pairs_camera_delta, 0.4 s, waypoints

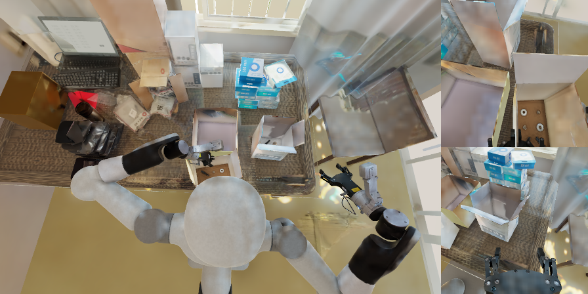R 452 95 777, -25 -56 79, 95 -29 9, 69. L -43 56 960, 53 17 83, 16 94 -30, 3. Camera 1119, 0 -30 -95

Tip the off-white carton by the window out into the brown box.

L: position x=+2 y=-13 z=-38 rotation rx=+0.5 ry=+0.5 rz=-0.2 grip=-3
